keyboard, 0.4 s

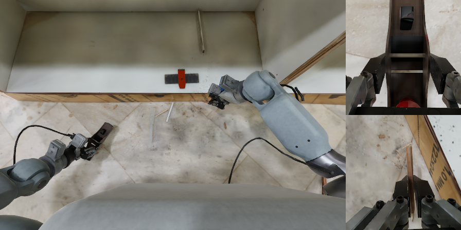R 171 811 287, -34 93 14, 36 -1 93, 7. L -348 829 109, 26 85 45, 86 1 -51, 48. Camera 927, 0 96 27, 100 0 0

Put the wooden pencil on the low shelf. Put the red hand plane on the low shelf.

R> a1 f3 s3 x7 L> d1 f2 s4 x43
